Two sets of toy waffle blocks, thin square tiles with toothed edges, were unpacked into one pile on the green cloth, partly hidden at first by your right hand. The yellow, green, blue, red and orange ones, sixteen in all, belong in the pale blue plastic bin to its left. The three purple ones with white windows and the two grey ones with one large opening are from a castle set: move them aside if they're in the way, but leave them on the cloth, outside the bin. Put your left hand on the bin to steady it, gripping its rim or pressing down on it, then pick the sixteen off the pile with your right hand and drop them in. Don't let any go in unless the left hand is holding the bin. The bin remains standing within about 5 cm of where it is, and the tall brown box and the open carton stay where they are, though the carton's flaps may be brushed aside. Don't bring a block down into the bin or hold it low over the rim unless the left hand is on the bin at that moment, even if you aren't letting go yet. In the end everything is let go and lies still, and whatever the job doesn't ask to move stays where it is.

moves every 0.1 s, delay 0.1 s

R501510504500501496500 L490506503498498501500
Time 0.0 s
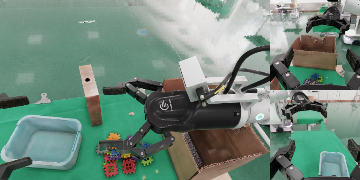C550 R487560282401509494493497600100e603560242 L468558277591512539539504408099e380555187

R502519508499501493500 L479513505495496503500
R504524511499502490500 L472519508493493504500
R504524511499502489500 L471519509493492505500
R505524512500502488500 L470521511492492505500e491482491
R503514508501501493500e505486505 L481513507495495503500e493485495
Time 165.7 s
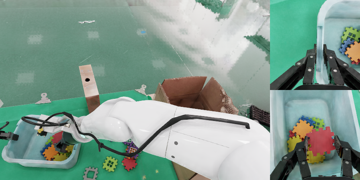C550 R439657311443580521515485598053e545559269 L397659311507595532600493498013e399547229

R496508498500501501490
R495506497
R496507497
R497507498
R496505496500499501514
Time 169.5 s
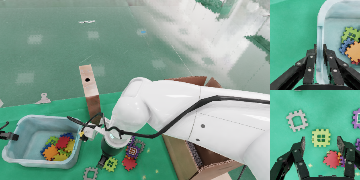C550 R485664296479598505541504591064e553549273 L397659311507595532600493498013e399547229

R511505497
R510504498
R508504499499501500500
R508503498
R508503498
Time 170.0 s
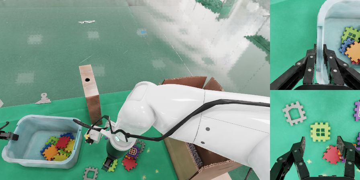C550 R490667295481598504542505591064e556551272 L397659311507595532600493498013e399547229

R506503498
R504502499
R502500500
hold
hold
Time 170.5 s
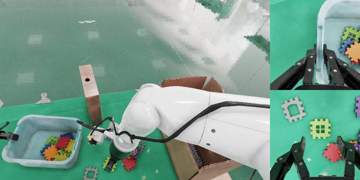C550 R491668294481598503542505591064e557552272 L397659311507595532600493498013e399547229

R499507501500500499500
R498514502
R495523500500500498500
R494528500
R493526498
R495522499500499499500
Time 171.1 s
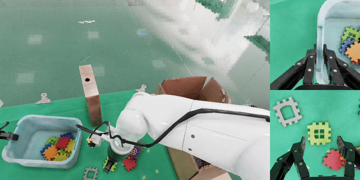C550 R490677296483598504543504590064e552556271 L397659311507595532600493498013e399547229

R497516500
R496511499
R498507499
R498505500
R499503500500500500477
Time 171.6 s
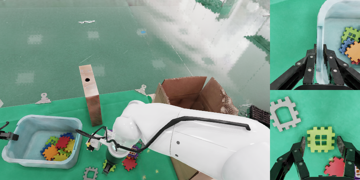C550 R489684296484599504542503591064e548559269 L397659311507595532600493498013e399547229

R499501499500500501477
R499499499500500501485
R500499499500500500492
R501499500500500500492
R501499500500500500492
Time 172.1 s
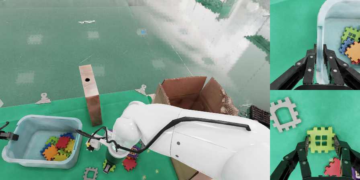C550 R489684295483599504542503591050e549559269 L397659311507595532600493498013e399547229

R501494501
R501488501
R501477502
R500470501
R496463503
